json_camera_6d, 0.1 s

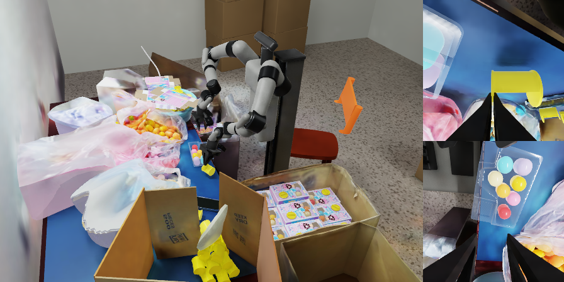R -52 -70 2084, -1 83 56, -92 21 -34, 36. L -31 117 2003, -31 91 27, 70 41 -59, 2. Camera 1296, 0 -83 -56
{"right": {"position": [-0.052, -0.070, 2.084], "rotation": [0.402, 0.513, -0.758, -0.916, 0.215, -0.340], "gripper": 0.036}, "left": {"position": [-0.031, 0.117, 2.003], "rotation": [0.649, -0.003, 0.761, 0.695, 0.409, -0.592], "gripper": 0.002}}

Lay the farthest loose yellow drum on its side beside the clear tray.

{"right": {"position": [-0.052, -0.071, 2.083], "rotation": [0.402, 0.513, -0.758, -0.916, 0.213, -0.341], "gripper": 0.035}, "left": {"position": [-0.029, 0.123, 2.013], "rotation": [0.653, -0.006, 0.758, 0.692, 0.411, -0.593], "gripper": 0.000}}
